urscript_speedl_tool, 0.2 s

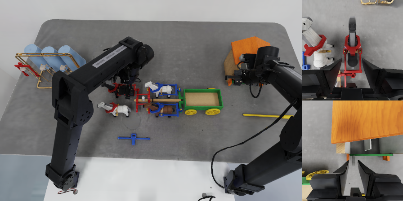R 374 650 403, 2 90 43, 100 0 -6, 26. L -123 651 368, -30 95 -1, 1 1 100, 60. Camera 717, -2 90 43, 100 2 0

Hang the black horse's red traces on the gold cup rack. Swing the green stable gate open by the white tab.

speedl(in_tool([0.001, -0.001, 0.016, 0.00, 0.00, 0.00]), a=5) # right
rq_move(184) # right
speedl(in_tool([0.000, -0.003, 0.017, 0.00, 0.00, 0.00]), a=5) # left
rq_move(89) # left
